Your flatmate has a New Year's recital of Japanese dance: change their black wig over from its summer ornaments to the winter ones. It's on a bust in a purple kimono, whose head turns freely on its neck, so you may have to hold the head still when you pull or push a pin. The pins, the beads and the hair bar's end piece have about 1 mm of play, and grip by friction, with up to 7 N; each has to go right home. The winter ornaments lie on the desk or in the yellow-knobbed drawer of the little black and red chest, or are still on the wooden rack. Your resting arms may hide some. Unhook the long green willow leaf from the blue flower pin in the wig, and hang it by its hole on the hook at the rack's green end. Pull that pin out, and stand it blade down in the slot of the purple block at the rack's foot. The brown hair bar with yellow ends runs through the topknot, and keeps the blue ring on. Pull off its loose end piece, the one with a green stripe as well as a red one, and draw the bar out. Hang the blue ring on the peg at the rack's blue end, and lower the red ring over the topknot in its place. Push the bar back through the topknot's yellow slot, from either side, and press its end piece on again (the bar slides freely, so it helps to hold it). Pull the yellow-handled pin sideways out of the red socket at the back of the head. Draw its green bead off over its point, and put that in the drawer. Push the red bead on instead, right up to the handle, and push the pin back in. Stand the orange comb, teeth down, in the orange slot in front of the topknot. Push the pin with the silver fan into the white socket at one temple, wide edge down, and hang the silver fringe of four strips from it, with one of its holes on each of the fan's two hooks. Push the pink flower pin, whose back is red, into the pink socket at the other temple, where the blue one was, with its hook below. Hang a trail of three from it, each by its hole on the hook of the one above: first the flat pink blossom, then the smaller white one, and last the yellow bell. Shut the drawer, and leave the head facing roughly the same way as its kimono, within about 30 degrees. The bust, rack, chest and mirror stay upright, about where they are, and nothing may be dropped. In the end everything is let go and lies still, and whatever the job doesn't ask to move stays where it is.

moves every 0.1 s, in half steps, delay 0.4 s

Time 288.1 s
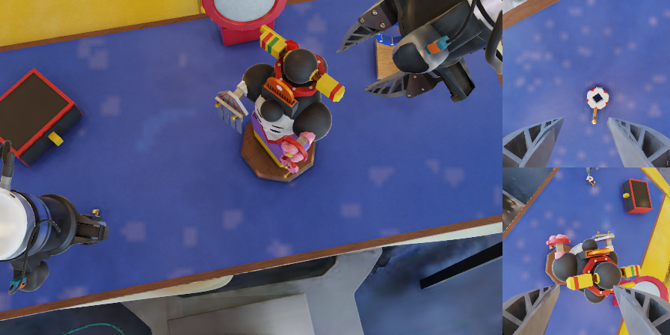C570 R530630327448585508442458570046e624568266 L438694298514596524402510519038e390588219

L497506495503506505500
L503502496
hold
hold
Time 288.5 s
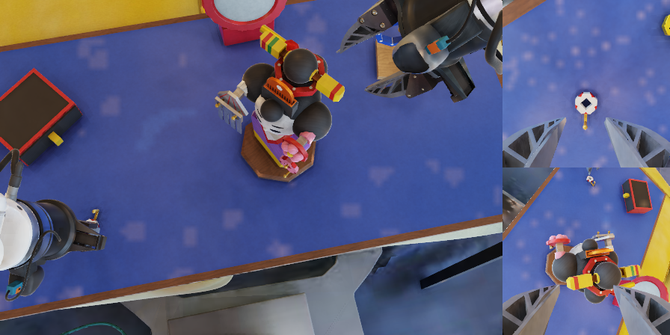C570 R530630327448585508442458570046e624568266 L436695297508596526403501525034e390588218

hold
L504514501
L506526503498504500500
L502524502
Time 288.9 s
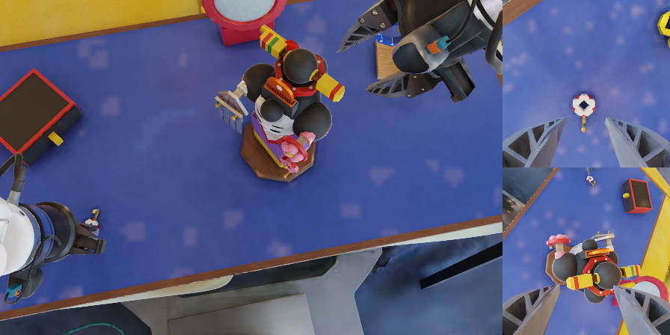C570 R530630327448585508442458570046e624568266 L435696297508596527404500527034e390588218

L499520504
L499518504
L500516502
L500510502
L502510502
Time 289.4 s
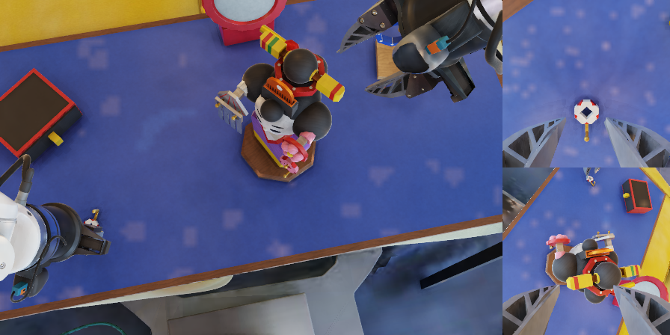C570 R530630327448585508442458570046e624568266 L436700297508596527404500529034e390587222

L502512502
L502516502
L502512502
L500504500498500500466
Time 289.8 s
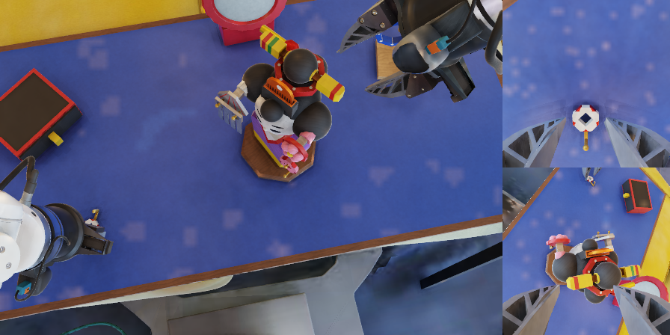C570 R530630327448585508442458570046e624568266 L436702298508596527404500529034e390587226

L498500500500500500466
L500500502500500500477
L500500502500500500477
L500500502500500500477
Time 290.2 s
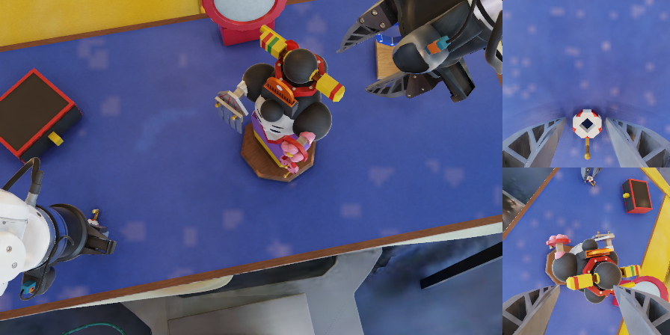C570 R530630327448585508442458570046e624568266 L437705298508596526404501529029e390587228

hold
hold
hold
hold
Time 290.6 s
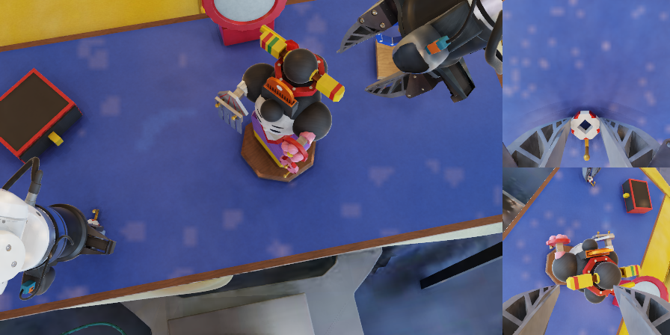C570 R530630327448585508442458570046e624568266 L437705298508596526404501529023e390587228

L504476501498498498490
L506450501497496495490
L521456508494488485490
L533474509490480476490
L533486509486478473490
L531490511488478474490
L529494509488478476490
L532496505486478475490
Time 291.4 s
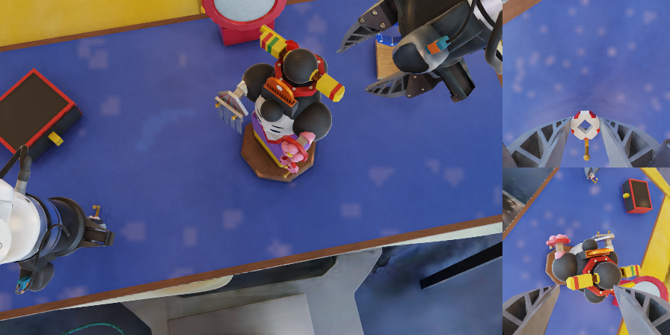C570 R530630327448585508442458570046e624568266 L440698298515596522403510522023e390586225

L531494507486478473490
L531494507486478473490
L532496505486478475490
L532496505486478473490
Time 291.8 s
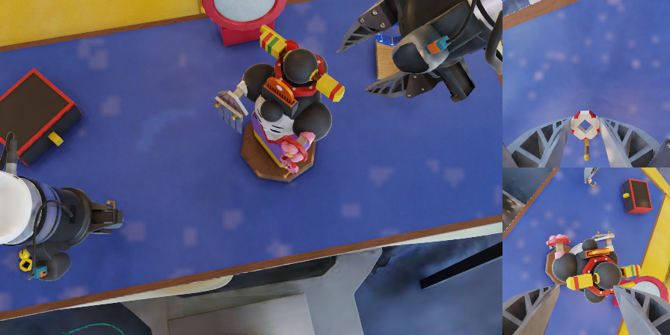C570 R530630327448585508442458570046e624568266 L447696299531594516405531503023e390585229

L532494505484478473490
L530496505484478475490
L532496505486478475490
L532496503486478473490
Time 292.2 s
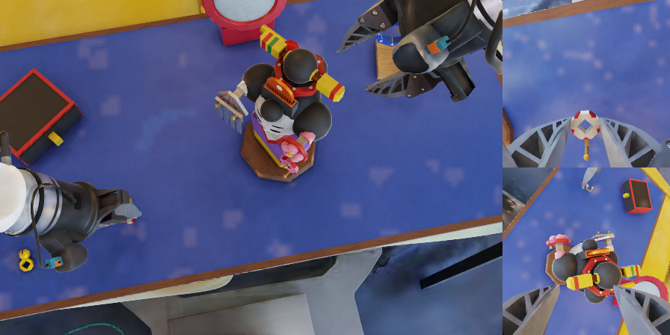C570 R530630327448585508442458570046e624568266 L455694301547587513414549484023e391585232

L532496501486478473490
L532498501484478473490
L534496502484478473490
L532498501484478475490
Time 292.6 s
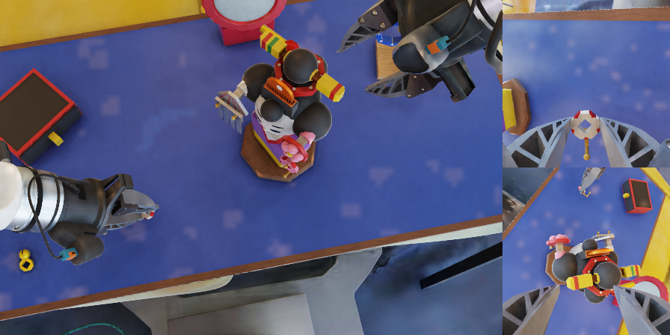C570 R530630327448585508442458570046e624568266 L462693302562578513430562464023e391586236

L532498501484480475490
L532496501484480473490
L533496499484478473490
L533498499484478473490
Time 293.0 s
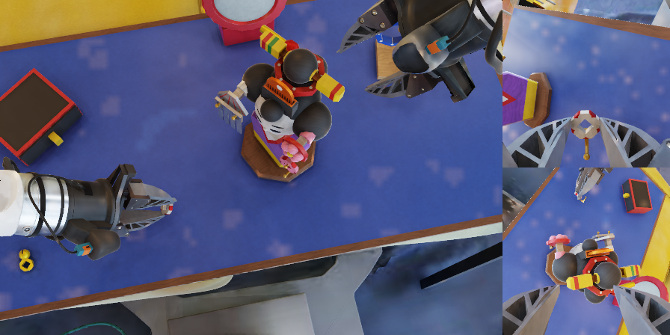C570 R530630327448585508442458570046e624568266 L469691303574565517451569447023e392588238

L535498500484478473490
L535496500484478473490
L535496500484480473490
L535496500486480473490
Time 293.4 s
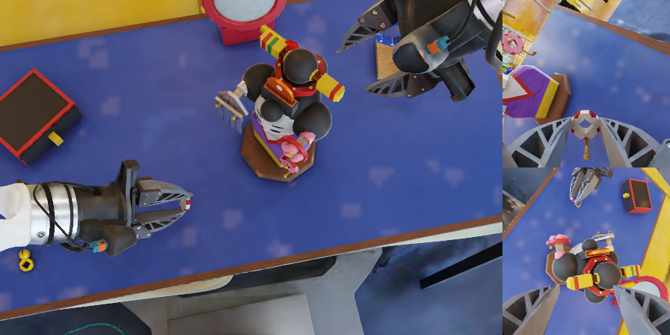C570 R530630327448585508442458570046e624568266 L476690305582551523475570433023e392591241

L534496502486478473490
L536494502484478473490
L536494502484480473490
L538492500485480471490
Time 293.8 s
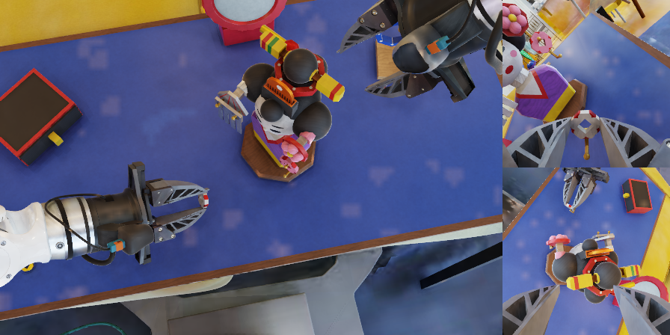C570 R530630327448585508442458570046e624568266 L483689306587537533501565424023e394595245

L536494500485478471490
L536494502484478473490
L536492502484480473490
L538490500486480471490
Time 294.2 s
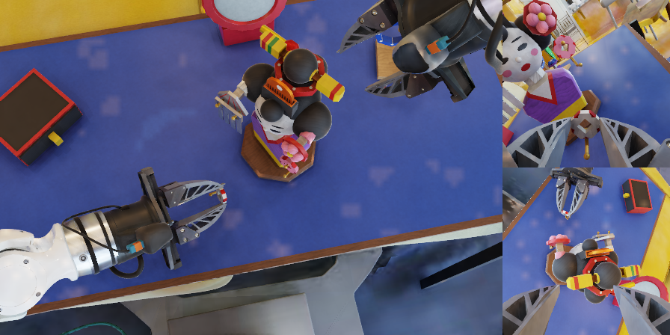C570 R530630327448585508442458570046e624568266 L490687307586524544526553420023e396601248

L536492500486478471490
L538492500485478471490
L534492502486480473490
L530492501487484478490
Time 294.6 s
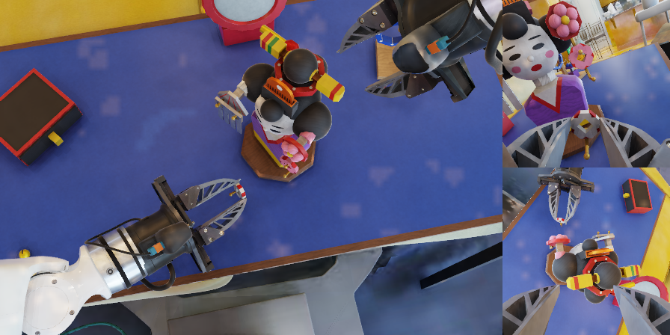C570 R530630327448585508442458570046e624568266 L496686309582513556549537421023e399608250

L524494502491488482490
L514494500496494489490
L510496500495494491490
L512496504494490489490
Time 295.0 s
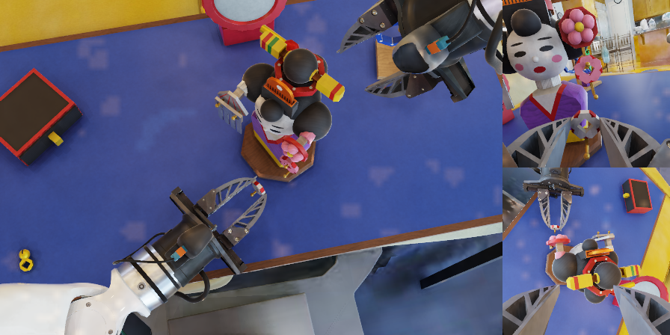C570 R530630327448585508442458570046e624568266 L503685310573504568566519427023e403617252

L518494501494492487490
L516494501494492487490
L512496500494492489490
L508498499497496493490
